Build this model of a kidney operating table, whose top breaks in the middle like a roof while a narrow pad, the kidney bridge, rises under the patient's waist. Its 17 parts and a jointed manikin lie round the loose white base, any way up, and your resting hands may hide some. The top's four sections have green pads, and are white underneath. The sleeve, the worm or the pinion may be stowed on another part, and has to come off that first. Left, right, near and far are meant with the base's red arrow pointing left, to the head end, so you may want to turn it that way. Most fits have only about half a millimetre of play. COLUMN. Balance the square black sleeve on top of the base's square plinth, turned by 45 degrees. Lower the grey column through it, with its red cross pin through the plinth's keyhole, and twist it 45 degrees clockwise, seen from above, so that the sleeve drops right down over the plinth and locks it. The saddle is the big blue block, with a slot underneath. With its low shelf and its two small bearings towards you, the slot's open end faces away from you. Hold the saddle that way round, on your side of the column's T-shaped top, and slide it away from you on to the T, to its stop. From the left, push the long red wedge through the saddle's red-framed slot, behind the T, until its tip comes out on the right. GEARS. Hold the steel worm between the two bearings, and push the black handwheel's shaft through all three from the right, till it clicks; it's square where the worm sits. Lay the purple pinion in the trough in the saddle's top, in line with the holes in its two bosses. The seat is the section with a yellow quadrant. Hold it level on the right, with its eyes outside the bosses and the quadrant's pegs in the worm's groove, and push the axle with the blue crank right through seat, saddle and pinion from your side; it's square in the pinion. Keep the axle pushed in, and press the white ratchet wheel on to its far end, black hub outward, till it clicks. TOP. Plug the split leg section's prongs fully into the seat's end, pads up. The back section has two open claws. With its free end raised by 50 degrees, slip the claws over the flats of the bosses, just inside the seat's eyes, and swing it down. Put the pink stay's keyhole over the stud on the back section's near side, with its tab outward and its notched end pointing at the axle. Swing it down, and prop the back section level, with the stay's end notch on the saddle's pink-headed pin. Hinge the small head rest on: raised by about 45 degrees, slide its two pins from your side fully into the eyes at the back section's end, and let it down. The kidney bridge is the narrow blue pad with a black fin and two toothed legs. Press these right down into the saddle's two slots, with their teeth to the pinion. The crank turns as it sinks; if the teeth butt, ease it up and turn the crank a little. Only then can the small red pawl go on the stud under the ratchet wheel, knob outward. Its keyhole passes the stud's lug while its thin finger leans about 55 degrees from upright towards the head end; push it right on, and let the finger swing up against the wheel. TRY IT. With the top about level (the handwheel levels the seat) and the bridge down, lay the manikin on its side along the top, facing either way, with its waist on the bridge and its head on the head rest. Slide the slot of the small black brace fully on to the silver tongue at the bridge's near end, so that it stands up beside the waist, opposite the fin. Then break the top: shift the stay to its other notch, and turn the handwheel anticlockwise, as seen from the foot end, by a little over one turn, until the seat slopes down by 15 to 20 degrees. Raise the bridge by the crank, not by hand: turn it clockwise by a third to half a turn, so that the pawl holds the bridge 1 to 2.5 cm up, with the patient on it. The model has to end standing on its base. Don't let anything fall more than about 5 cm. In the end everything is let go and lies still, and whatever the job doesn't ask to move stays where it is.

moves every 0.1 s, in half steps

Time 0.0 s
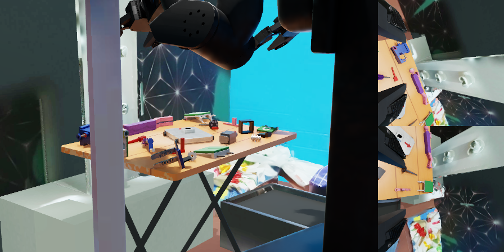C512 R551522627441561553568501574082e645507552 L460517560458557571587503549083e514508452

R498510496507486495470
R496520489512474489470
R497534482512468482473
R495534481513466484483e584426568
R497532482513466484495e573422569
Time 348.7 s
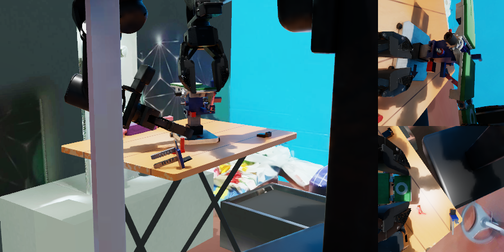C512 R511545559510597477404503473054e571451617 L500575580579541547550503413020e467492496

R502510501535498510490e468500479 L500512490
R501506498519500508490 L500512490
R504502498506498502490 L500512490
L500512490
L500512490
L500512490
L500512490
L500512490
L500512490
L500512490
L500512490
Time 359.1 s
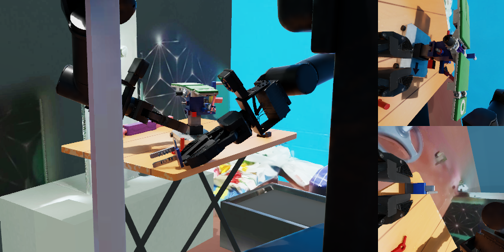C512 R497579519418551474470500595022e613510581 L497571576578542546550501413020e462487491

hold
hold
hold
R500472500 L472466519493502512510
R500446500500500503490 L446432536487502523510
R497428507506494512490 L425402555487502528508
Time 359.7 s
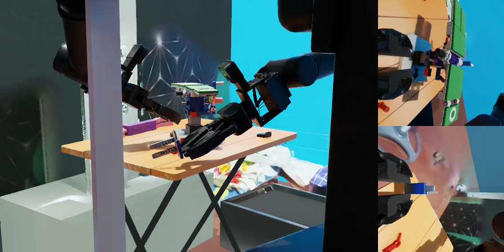C512 R496572519417550474469498595022e614509584 L490564580574553541549499413027e456478490

R499432514509490518490 L430406549486504530500
R502436520511486524490 L433408549486504530500
R503436518513482528490 L431408547486504530500
R504440524516480528490 L459442531493502518500
R501438524516480528490 L485476516501502506500e499496502
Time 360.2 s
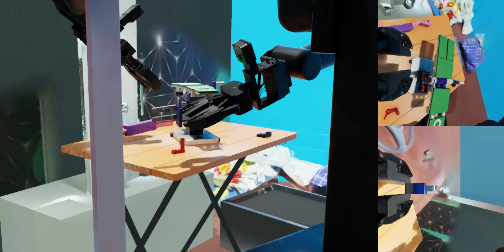C512 R496555525411533467459479589022e618503594 L477545590563571533547500412029e449462493

R503438525515482530490e519478531 Le503510497
R504440524515482530490e520478526
R503446525517482527490
R499448530517482527490
R501452531518480525490
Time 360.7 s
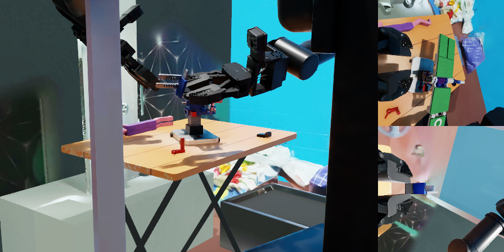C512 R496539531412515456454456577022e620497602 L476546590563571533546500411029e449463492

R502460530520478523490
R501460531520478523490
R499462533521480525490
R500462536521480525490
R499462533521480522490
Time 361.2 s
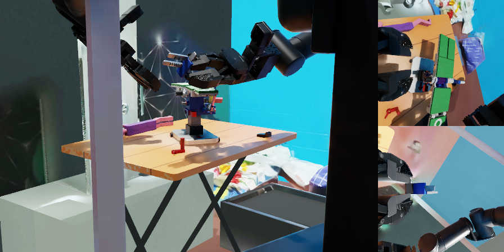C512 R496527537420505440453433558022e617490609 L476546590563571533546500411029e449463492

R498472534525480517490
R499480533527478514490
R498490534530478511490
R496494533531480509490e481474521
R498494532531480509490e481476518
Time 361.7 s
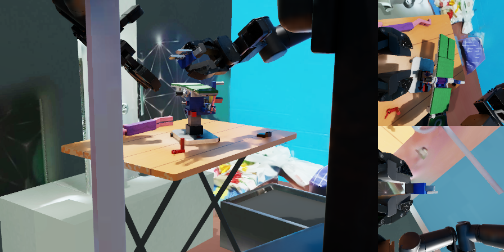C512 R497523544432513428452417530022e612483615 L476546590563571533546500411029e449463492

R498492532531480509490
R496492533531480509490
R498492532529478508490
R498494532531478507490
R496494533532480508490
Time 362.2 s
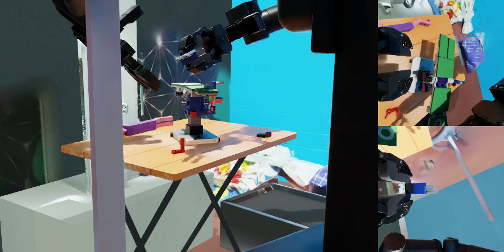C512 R497521551446529421456410497022e604475620 L476546590563571533546500411029e449463492

R498494532531480509490
R498494532531480509490
R496494533531480509490
R496494533531478509490
R498494532531478507490
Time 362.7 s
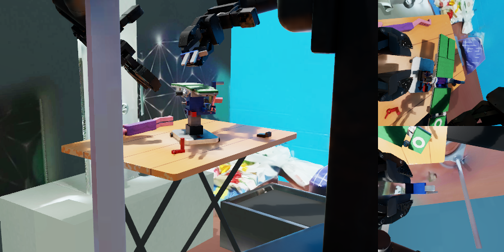C512 R497520557458546422467412465022e596466623 L476546590563571533546500411029e449463492

R496494533531480507490
R496494533531480509490
R496494533531480509490
R498492532529480508490
R498492532529478508490
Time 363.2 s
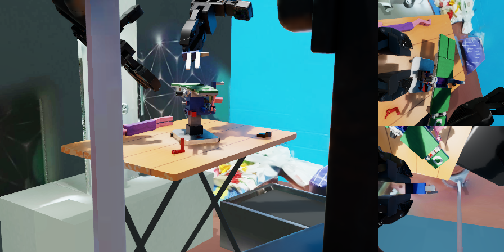C512 R498519565469564430483424438022e588457624 L476546590563571533546500411029e449463492

R498492532531478509490
R496490530531480509490
R497490529529480508490
R499492527531478507490
R497494529532480508490
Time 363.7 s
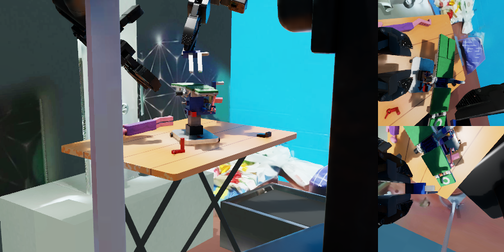C512 R497518572476580445502444417022e582448623 L476546590563571533546500411029e449463492

R499496527532482508490
R500504526533484506490
R500508526535484505490
R501512527535484505490
R501514527535486505490
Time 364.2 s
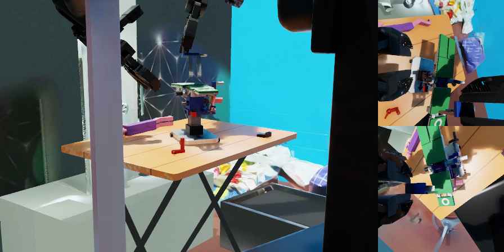C512 R497519580477592468517471406022e579442622 L476546590563571533546500411029e449463492

R503510515520492501490
R503508513517492501490
R502510520522492502490
R503510518522492502490e493474497
R502508510513496500490e495478496
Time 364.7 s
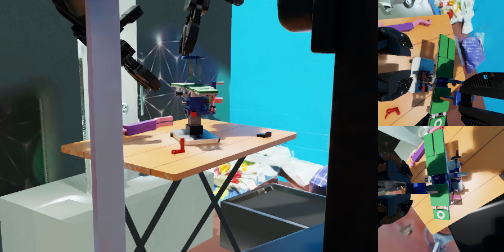C512 R497521583477595481523487404022e577439621 L476546590563571533546500411029e449463492

R503508513513496500490
R502508514516494503490
R500508516519494502490
R502508514517494501490
R502506510512496502490
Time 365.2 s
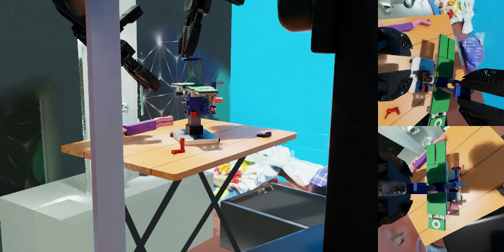C512 R497522586476597493528500404022e575436620 L476546590563571533546500411029e449463492

R502504507
R502504504
R502504504
R502504504
hold
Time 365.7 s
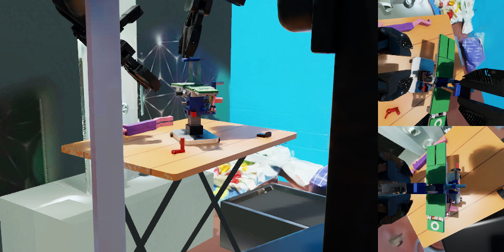C512 R497522586475597495529503404021e575436621 L476546590563571533546500411029e449463492

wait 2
R503510503
R503518503499498502490
R506520499
R505510497
R503508497496498502490
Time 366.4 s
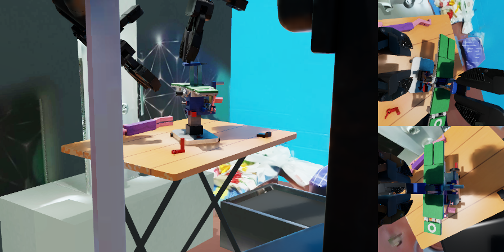C512 R497525587475597495530503404021e576438621 L476546590563571533546500411029e449463492

R503510500
R503512497
R501510496497498503490
R503510497
R504506495
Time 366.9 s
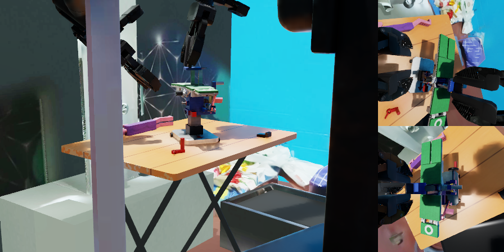C512 R498528587473596493531502405021e579441622 L476546590563571533546500411029e449463492

R499500494
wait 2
R498500499
R497502497500502500490
R497508497
R500512497
